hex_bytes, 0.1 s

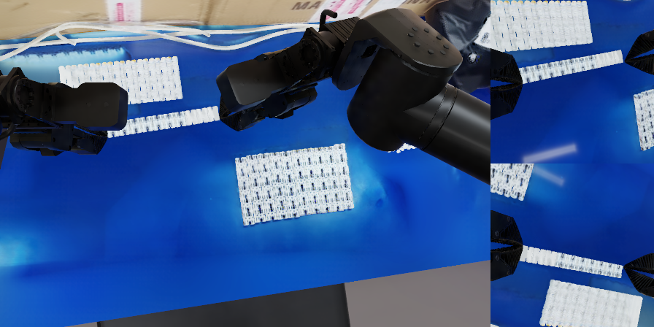R 129 840 160, -37 91 -16, -39 0 92, 0. L -56 841 125, 41 91 -1, -3 0 -100, 0. Camera 858, 18 98 10, 98 -18 0

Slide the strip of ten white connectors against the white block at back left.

85381682D7F1804819FFF7A180B7D57F0800821FFF
